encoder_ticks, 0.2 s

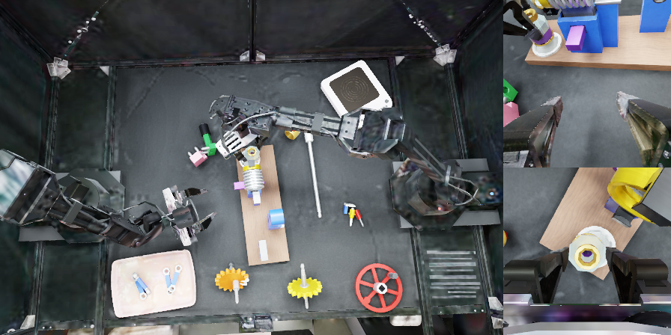R joints -18 45 -33 7 92 38, 124 14 56, -20 -18 -96, -59 81 -2, 41. L joints -30 3 63 -71 -50 41, -16 135 70, 39 -78 -49, -92 -33 -21, 53. Camera -158 24 1053, 23 -1 -97, -4 -100 0
1843,2556,1669,2131,3090,2479,41,1712,2087,2766,1245,1473,2511,53

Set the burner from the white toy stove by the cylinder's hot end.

1854,2551,1655,2138,3094,2492,0,1713,2087,2768,1248,1474,2512,55
